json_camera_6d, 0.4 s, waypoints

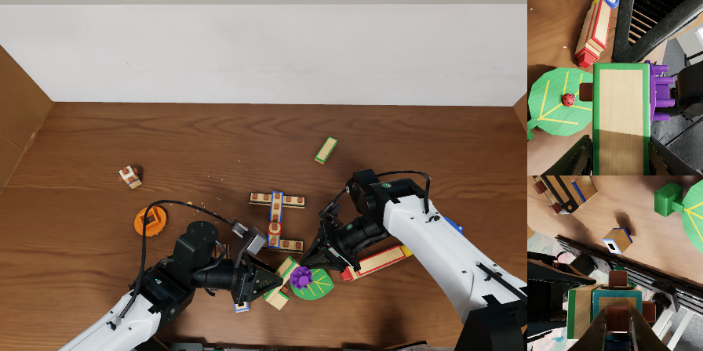R 91 181 592, -72 56 41, 69 64 33, 13. L 23 209 583, 93 19 32, 29 17 -94, 31. Camera 754, -2 -49 -87
{"right": {"position": [0.091, 0.181, 0.592], "rotation": [0.079, -0.523, 0.849, 0.691, 0.642, 0.332], "gripper": 0.013}, "left": {"position": [0.023, 0.209, 0.583], "rotation": [0.231, -0.968, -0.100, 0.294, 0.167, -0.941], "gripper": 0.031}}

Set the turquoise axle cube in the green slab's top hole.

{"right": {"position": [0.075, 0.157, 0.577], "rotation": [0.053, -0.557, 0.829, 0.644, 0.653, 0.398], "gripper": 0.000}, "left": {"position": [0.019, 0.238, 0.590], "rotation": [0.265, -0.964, -0.020, 0.316, 0.107, -0.943], "gripper": 0.000}}
